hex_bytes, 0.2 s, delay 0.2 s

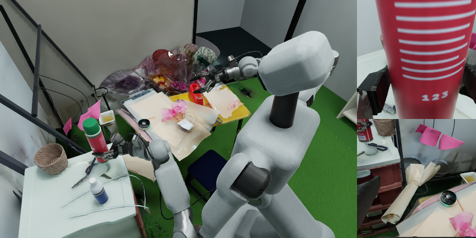R 67 703 894, -93 34 -12, -13 0 99, 100. L -365 802 581, -96 22 18, 18 0 98, 66. Camera 1135, 0 73 69, 100 0 0

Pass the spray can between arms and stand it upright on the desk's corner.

80080080080080080000B7EF7F6807800800800BF2
